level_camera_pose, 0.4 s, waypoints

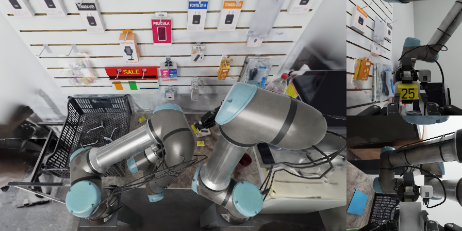R 117 796 460, -86 31 -40, -28 -95 -13, 33. L 60 815 431, 86 -31 40, 42 0 -91, 33. Camera 1162, 0 83 55, 100 0 0
R529699365414531460472405487033 L515704358586469540542500409033

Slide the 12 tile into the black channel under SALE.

R534724364426551456477420445000 L515704358586469540542500409032
